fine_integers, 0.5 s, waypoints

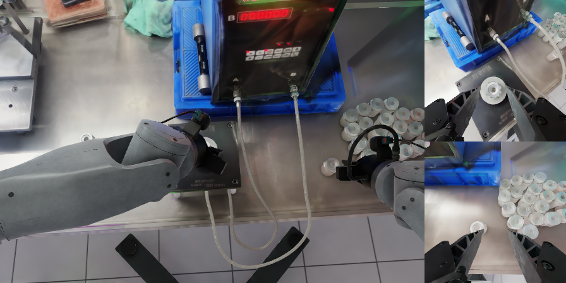R 414 -313 75, 48 1 -88, 1 -100 0, 43. L 440 17 140, 41 -26 -88, -54 -84 0, 46. Camera 173 7 879, 35 -1 -94, -4 -100 0
41392,-31252,7502,-30395,-166,-7746,4274,44033,1739,13964,27992,-8163,7192,4613

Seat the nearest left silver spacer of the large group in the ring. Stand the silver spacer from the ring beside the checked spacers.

41990,-27289,6729,-29669,-3731,-7487,4205,43893,1842,12737,27994,-8131,7135,4618
